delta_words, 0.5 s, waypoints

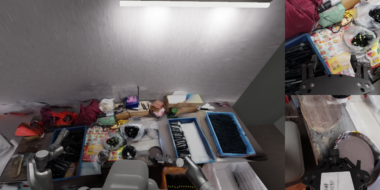R 141 1188 421, -72 62 33, 21 -26 94, 1. L -445 960 471, 33 56 76, 92 0 -40, 70. Camera 1218, 3 71 70, 100 -4 0

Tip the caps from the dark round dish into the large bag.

R down 7 tipaway 0 close 1
